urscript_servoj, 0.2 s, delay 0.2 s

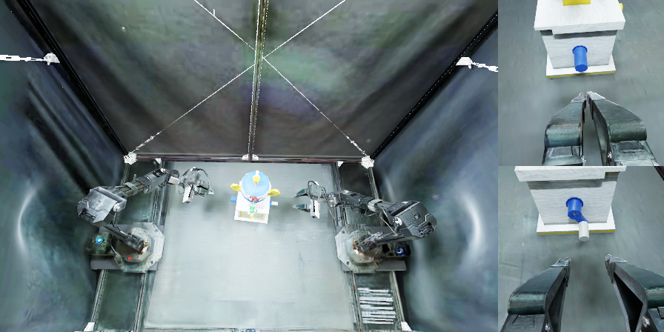R joints -61 -7 63 -77 -46 38, 184 -189 96, 10 86 -50, 99 -12 0, 35. L joints 65 0 47 -80 56 129, 214 172 122, -12 -86 -50, -99 14 0, 0. Camera -230 48 1236, 46 -3 -89, 0 -100 3
servoj([-1.0605, -0.1150, 1.1052, -1.3433, -0.8021, 0.6664]) # right
rq_move(113) # right
servoj([1.1316, -0.0085, 0.8179, -1.3967, 0.9823, 2.2449]) # left
rq_move(255) # left

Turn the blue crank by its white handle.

servoj([-1.0608, -0.1145, 1.1052, -1.3433, -0.8054, 0.6664]) # right
rq_move(107) # right
servoj([1.1383, -0.0112, 0.8201, -1.3958, 0.9831, 2.2426]) # left
